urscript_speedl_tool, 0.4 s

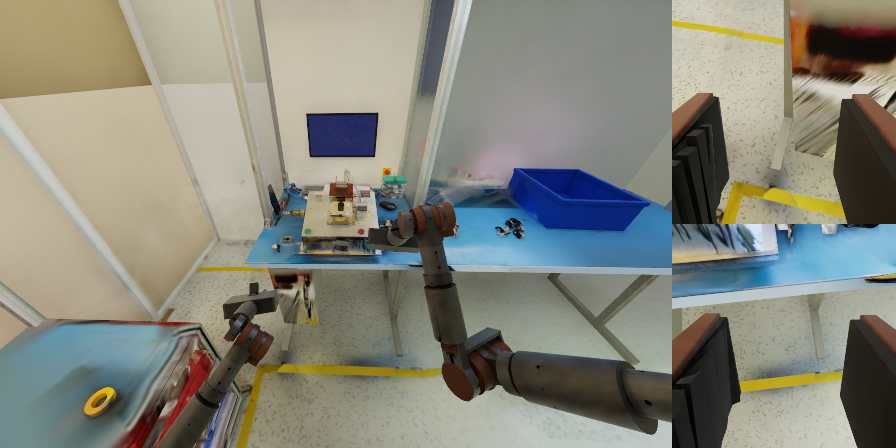R 164 477 560, 11 76 64, 99 0 -16, 31. L -281 654 522, -14 58 80, 98 0 18, 31. Base. Head 0 34. Camera 684, -1 57 82, 100 2 0

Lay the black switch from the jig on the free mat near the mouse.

speedl(in_tool([0.040, -0.248, -0.148, -0.07, -0.01, 0.10]), a=5) # right
rq_move(145) # right
speedl(in_tool([0.073, 0.113, -0.064, 0.06, 0.08, -0.07]), a=5) # left
rq_move(147) # left
set_base([0.000, 0.000, 0.004])
set_head([0.00, 0.00])
